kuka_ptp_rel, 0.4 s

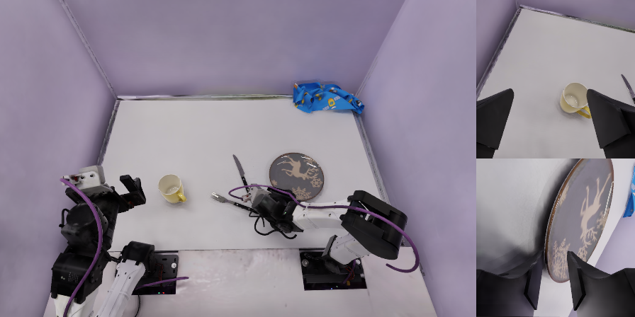R joints 57 85 28 -6 47 -22, 237 -180 29, 79 -13 -60, 54 -31 78, 32. L joints -12 16 51 -48 -18 -11, 164 326 292, 97 13 -21, 16 -98 13, 91. Camera -152 15 936, 52 -2 -85, -2 -100 1

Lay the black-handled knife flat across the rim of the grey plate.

R: PTP_REL {A1 8.29, A2 -3.25, A3 8.47, A4 -22.05, A5 2.48, A6 13.00}
R: GRIP(34.9)
